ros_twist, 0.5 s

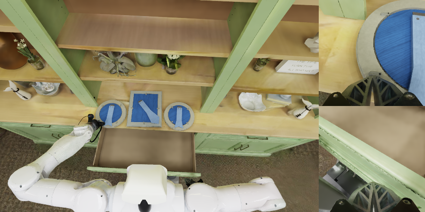R 102 -237 113, 55 44 -71, 62 -78 0, 0. L 466 420 230, 58 10 -81, 16 -99 0, 0. Camera 41 -38 1353, 46 1 -89, 4 -100 1

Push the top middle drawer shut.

right_twist: {linear: {x: 0.000, y: 0.000, z: 0.000}, angular: {x: 0.00, y: 0.00, z: 0.00}}
right_gripper: {position: 0.000}
left_twist: {linear: {x: 0.035, y: 0.001, z: 0.000}, angular: {x: 0.00, y: 0.00, z: 0.00}}
left_gripper: {position: 0.000}
